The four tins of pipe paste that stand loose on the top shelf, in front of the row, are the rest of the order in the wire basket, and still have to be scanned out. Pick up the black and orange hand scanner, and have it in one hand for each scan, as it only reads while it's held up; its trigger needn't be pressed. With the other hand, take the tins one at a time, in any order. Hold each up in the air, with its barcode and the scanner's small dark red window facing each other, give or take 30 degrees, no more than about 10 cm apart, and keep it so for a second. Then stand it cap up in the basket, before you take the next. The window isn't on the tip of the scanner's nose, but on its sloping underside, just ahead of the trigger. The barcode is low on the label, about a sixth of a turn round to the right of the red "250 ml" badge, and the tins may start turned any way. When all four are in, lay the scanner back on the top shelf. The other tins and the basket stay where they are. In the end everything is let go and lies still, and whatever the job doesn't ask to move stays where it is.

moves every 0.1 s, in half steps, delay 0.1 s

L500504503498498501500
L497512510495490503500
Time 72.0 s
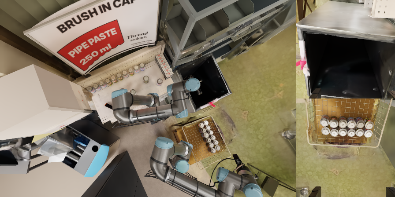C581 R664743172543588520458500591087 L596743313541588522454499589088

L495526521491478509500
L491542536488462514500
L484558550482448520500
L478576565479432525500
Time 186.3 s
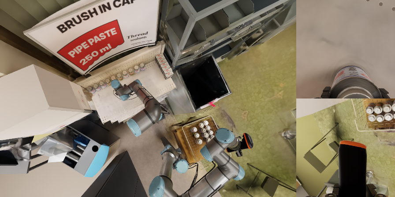C581 R648718200566567466496548588039 L432833321500600500429500430065

L501360502
L504332499500502500490
L526322501500504500490
L527362500
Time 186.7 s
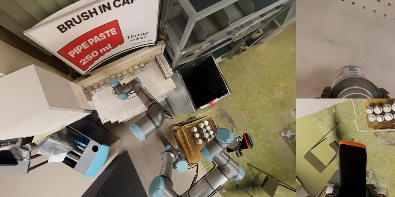C581 R648718200566567466496548588039 L432818322500600500429500430065

L547364504500506500490
L576378507500506500490
L605382513500506500490
L632386516500508500490
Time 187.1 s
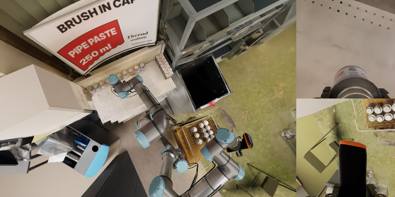C581 R648718200566567466496548588039 L438799322500600500427500432065

L649390519500508500490
L618418514
L623420513
L627420513500506500490
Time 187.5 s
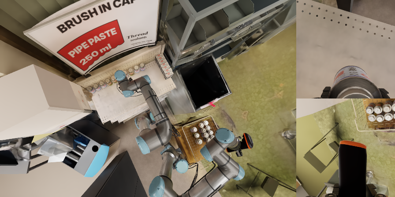C581 R648718200566567466496548588039 L453788324500600500425500434065

L639412516500506500490
L653404519500508500490
L618426514
L623424513
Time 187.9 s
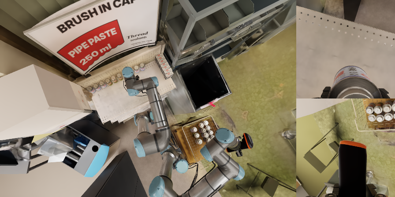C581 R648718200566567466496548588039 L469778327500600500423500436065

L626422516500506500490
L640412518500506500490
L653404519500508500490
L620426513
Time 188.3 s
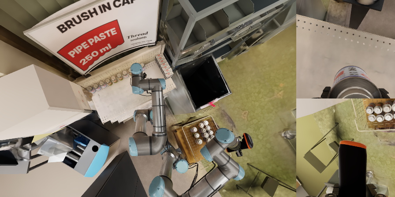C581 R648718200566567466496548588039 L485768329500600500422500438065

L623424513
L625422514500506500490
L600438512
L572454508
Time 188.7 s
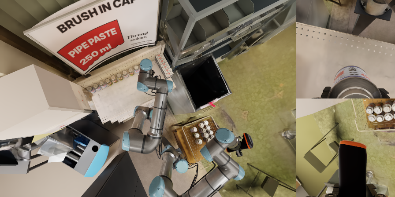C581 R648718200566567466496548588039 L500758331500600500420500440065

L542474504
L521488502
L511496502
L504498502
